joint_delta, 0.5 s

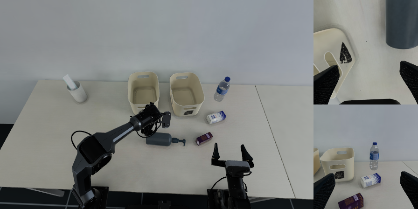R joints -3 1 2 0 4 -1, 189 -307 225, 100 -6 -3, -6 -100 2, 105. L joints -46 112 -90 22 66 49, 351 56 148, 34 17 -93, -94 14 -32, 94. Camera -81 -6 952, 56 2 -83, 2 -100 -1

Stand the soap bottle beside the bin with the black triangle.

L468523497385470493501
